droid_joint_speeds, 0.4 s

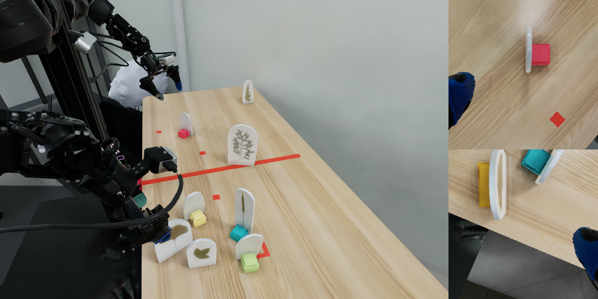R joints -72 57 37 122 50 10 -42, 144 -286 160, 34 8 -94, 40 -91 7, 92. L joints -19 -91 66 94 -53 -27 -5, 229 271 162, 44 -47 -77, -73 -68 0, 93. Camera 196 -592 526, 21 78 -59, 96 -27 0

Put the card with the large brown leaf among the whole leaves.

[0.10, -0.22, 0.27, 0.00, 0.10, 0.33, -0.26, 0.00, 0.00, 0.00, 0.00, 0.00, 0.00, 0.00, 0.00, 0.00]
